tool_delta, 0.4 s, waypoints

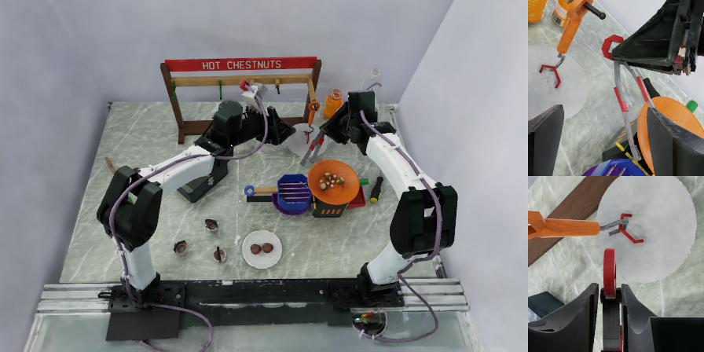R 214 750 630, -14 65 75, 75 56 -35, 14. L 77 694 589, 81 11 58, 56 -48 -68, 62. Camera 953, 3 85 52, 100 -3 0

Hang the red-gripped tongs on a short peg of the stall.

R487463492529495471486 L498498496520507468499
